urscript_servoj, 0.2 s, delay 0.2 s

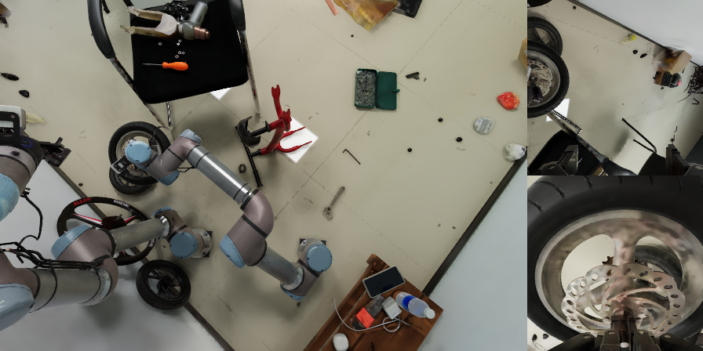R joints 145 -47 46 -124 -80 -51, 377 548 329, 17 57 -80, -91 -23 -36, 10. L joints 49 -109 34 -26 -39 -5, 296 501 803, 61 50 -62, 23 63 74, 88. Camera 109 -94 1334, 21 6 -98, 8 -100 -4
servoj([2.5267, -0.8238, 0.8015, -2.1587, -1.3898, -0.8888]) # right
rq_move(225) # right
servoj([0.8473, -1.9076, 0.5994, -0.4499, -0.6737, -0.0957]) # left
rq_move(0) # left

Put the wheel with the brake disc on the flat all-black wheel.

servoj([2.6253, -0.4991, 0.5633, -2.3927, -1.5156, -0.7617]) # right
rq_move(255) # right
